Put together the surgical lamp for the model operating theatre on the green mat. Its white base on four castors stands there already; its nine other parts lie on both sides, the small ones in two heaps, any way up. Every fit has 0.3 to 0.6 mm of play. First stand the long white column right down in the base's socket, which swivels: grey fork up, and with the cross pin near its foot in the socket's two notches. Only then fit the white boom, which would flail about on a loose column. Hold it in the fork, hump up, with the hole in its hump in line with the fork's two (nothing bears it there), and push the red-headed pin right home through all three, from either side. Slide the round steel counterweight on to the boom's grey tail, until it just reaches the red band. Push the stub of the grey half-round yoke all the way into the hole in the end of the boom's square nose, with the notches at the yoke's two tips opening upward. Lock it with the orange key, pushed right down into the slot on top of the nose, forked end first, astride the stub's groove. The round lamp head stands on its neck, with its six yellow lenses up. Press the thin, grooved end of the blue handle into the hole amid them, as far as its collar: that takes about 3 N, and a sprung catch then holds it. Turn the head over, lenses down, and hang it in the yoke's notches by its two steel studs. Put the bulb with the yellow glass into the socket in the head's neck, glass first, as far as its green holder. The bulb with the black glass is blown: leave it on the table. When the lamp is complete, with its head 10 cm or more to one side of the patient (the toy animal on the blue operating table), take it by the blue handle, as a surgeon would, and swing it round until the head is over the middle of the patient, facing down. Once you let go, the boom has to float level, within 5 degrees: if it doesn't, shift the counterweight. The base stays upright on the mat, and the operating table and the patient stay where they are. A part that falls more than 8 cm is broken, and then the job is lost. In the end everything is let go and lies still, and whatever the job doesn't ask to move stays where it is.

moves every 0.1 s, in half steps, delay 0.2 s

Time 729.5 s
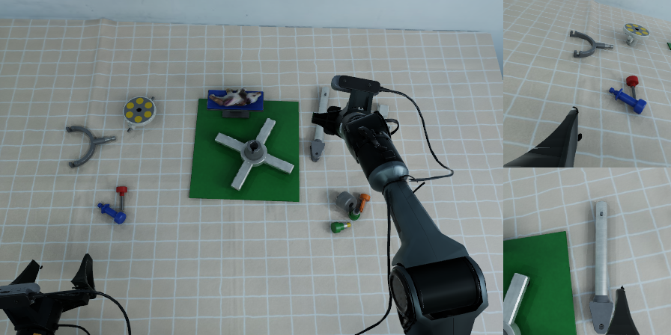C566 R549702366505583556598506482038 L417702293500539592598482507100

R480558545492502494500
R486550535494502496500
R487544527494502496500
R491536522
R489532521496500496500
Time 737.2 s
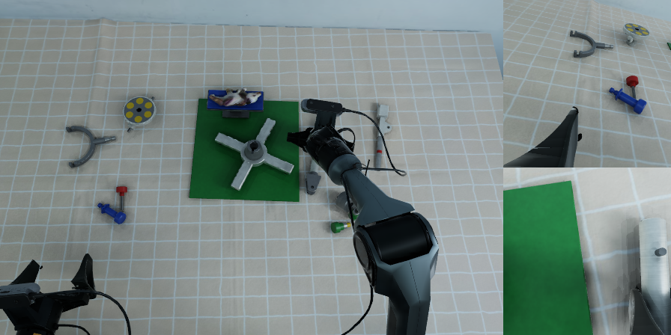C566 R541730368509588548598500481018 L417702293500539592598482507100

R500436498
R498456498
R498476498
R500486498
R500484498
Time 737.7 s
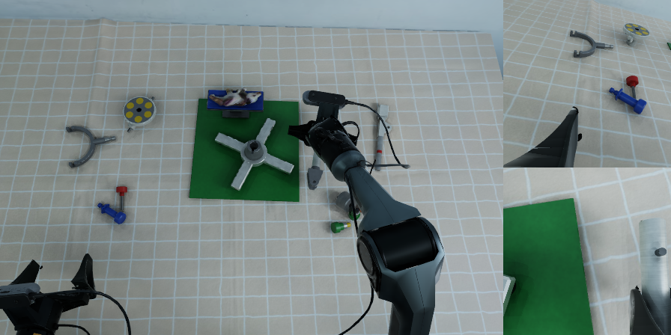C566 R541723368510588547598500481018 L417702293500539592598482507100

R498484498
R498486500
R500488500
R500494500
hold
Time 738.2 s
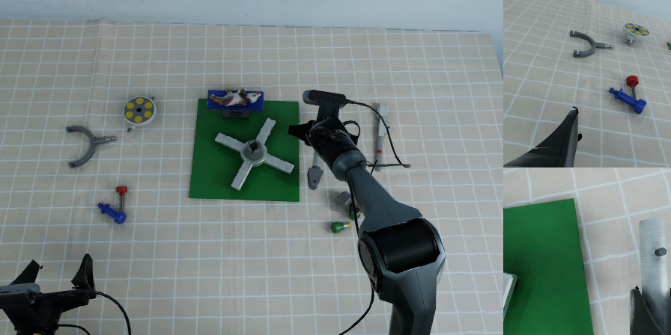C566 R541722368509587548598500481018 L417702293500539592598482507100

hold
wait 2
R496500500500490492490
R494498500499478482490
R490492502496460468490
R490488504496446456490
